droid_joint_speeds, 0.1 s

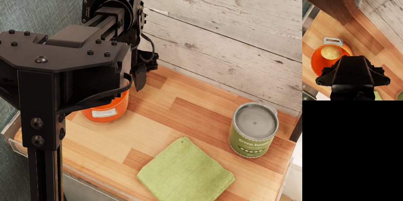R joints 20 28 6 3 58 -25, 345 125 37, -1 4 -100, 68 -73 -4, 24. Camera -21 -115 595, 52 28 -81, 47 -88 0

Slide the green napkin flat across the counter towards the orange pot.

[-0.04, -0.18, -0.09, -0.01, 0.33, -0.06, 0.41]
